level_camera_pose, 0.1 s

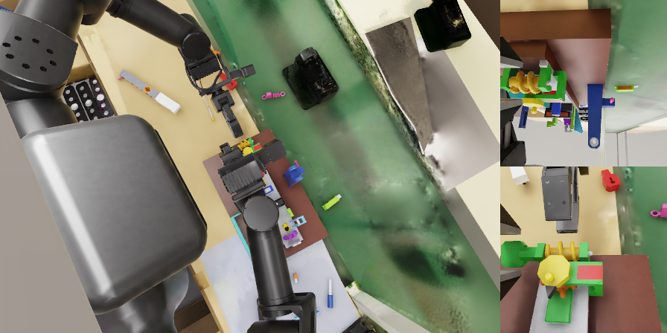R -64 857 189, -24 87 43, 40 49 -77, 37. L -39 863 260, 43 34 -83, 16 -94 -30, 32. Camera 973, 0 98 18, 100 0 0
R484714297476587543540549423037 L490716315543534417516406470032

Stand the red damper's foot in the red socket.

R485713296476587543539549422037 L490716315543534417516406470031
